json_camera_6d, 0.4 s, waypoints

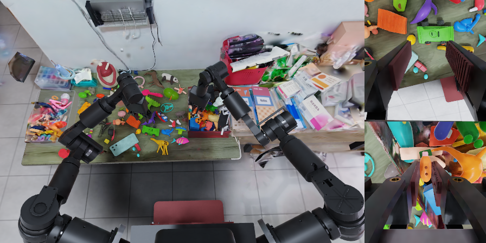R 72 -62 1278, -6 31 95, 87 49 -11, 15. L -202 -13 1189, 3 39 92, 97 23 -12, 47. Camera 1253, -2 -41 -91
{"right": {"position": [0.072, -0.062, 1.278], "rotation": [0.497, -0.815, 0.297, 0.866, 0.488, -0.110], "gripper": 0.015}, "left": {"position": [-0.202, -0.013, 1.189], "rotation": [0.258, -0.891, 0.374, 0.966, 0.228, -0.125], "gripper": 0.047}}

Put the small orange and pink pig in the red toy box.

{"right": {"position": [0.072, -0.057, 1.286], "rotation": [0.496, -0.816, 0.296, 0.867, 0.487, -0.110], "gripper": 0.030}, "left": {"position": [-0.201, -0.013, 1.189], "rotation": [0.258, -0.891, 0.373, 0.966, 0.227, -0.125], "gripper": 0.048}}
